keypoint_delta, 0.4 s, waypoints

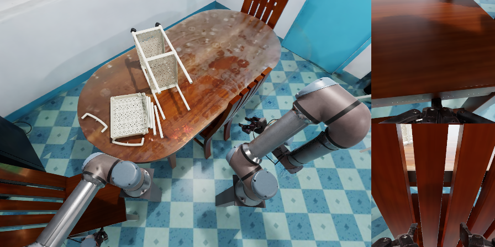R 410 1061 573, -59 50 63, 73 1 68, 64. L -547 1409 -86, -7 80 60, 99 0 12, 0. Camera 1021, 1 89 46, 100 -2 0

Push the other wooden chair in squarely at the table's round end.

R500500500503499503497499497 L517498523495500500504500501
